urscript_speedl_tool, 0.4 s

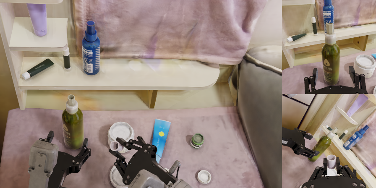R 18 664 395, -73 9 68, 49 -62 61, 18. L -94 725 441, 18 13 97, 98 0 -19, 70. Camera 809, 7 78 63, 100 -9 0

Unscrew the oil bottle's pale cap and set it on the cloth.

speedl(in_tool([-0.035, -0.093, 0.057, 0.00, -0.03, 0.70]), a=5) # right
rq_move(255) # right
speedl(in_tool([0.048, -0.044, -0.088, -0.04, -0.03, 0.00]), a=5) # left
rq_move(0) # left
